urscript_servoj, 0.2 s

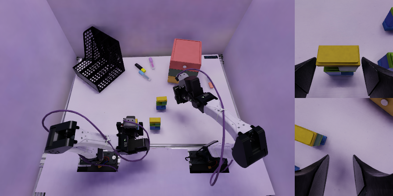R joints 25 72 52 -22 0 0, 313 -155 148, 68 32 -66, 43 -90 0, 43. L joints -86 74 30 -29 -75 -71, 170 117 92, 97 -1 -25, -1 -100 -1, 82. Camera -185 8 952, 52 2 -86, 0 -100 -2
servoj([0.4382, 1.2483, 0.9092, -0.3834, -0.0006, 0.0017]) # right
rq_move(123) # right
servoj([-1.5015, 1.2838, 0.5248, -0.4983, -1.3044, -1.2427]) # left
rq_move(3) # left

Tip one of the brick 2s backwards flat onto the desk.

rq_move(122) # right
servoj([-1.5028, 1.3366, 0.4945, -0.4191, -1.3085, -1.2484]) # left
rq_move(0) # left
